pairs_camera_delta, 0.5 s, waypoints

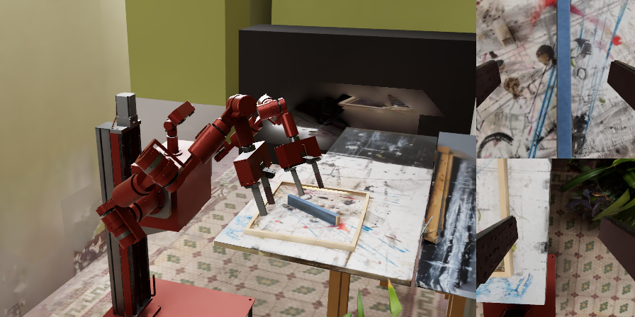R 82 134 1510, 29 93 23, -33 32 -89, 71. L 249 102 1810, 32 95 -6, -76 22 -62, 91. Base. Head 5 45. Camera 804, 0 -94 -34

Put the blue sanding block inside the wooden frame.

R: position x=+0 y=+0 z=+0 grip=-1 | L: position x=+13 y=-93 z=+57 rotation rx=-0.3 ry=-0.2 rz=-0.3 grip=+3 | base forward=+0 left=+0 turn_left=+0.0 | head pan=-0.1 tilt=-0.1
